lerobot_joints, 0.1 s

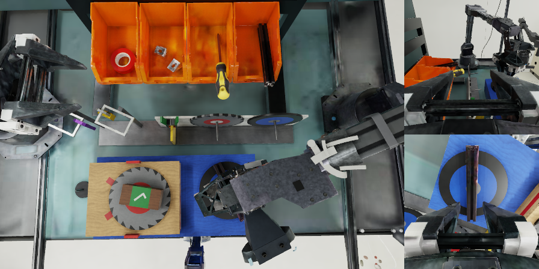R joints 23 16 -3 3 77 -93, -180 -76 154, -5 -3 -100, -43 90 0, 39. L joints -1 -57 66 -1 -12 -1, -9 185 330, -4 -100 4, -100 4 3, 61. Camera -147 -6 682, 16 -2 -99, -2 -100 2
{"right_j1.pos": 23.3, "right_j2.pos": 15.8, "right_j3.pos": -3.2, "right_j4.pos": 3.1, "right_j5.pos": 77.4, "right_j6.pos": -92.9, "right_grip.pos": 64, "left_j1.pos": -1.3, "left_j2.pos": -56.8, "left_j3.pos": 66.2, "left_j4.pos": -0.9, "left_j5.pos": -12.0, "left_j6.pos": -0.9, "left_grip.pos": 100}

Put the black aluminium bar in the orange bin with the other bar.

{"right_j1.pos": 23.6, "right_j2.pos": 16.3, "right_j3.pos": -1.1, "right_j4.pos": 2.7, "right_j5.pos": 74.9, "right_j6.pos": -91.7, "right_grip.pos": 63, "left_j1.pos": -1.3, "left_j2.pos": -56.8, "left_j3.pos": 66.2, "left_j4.pos": -0.9, "left_j5.pos": -12.0, "left_j6.pos": -0.9, "left_grip.pos": 100}
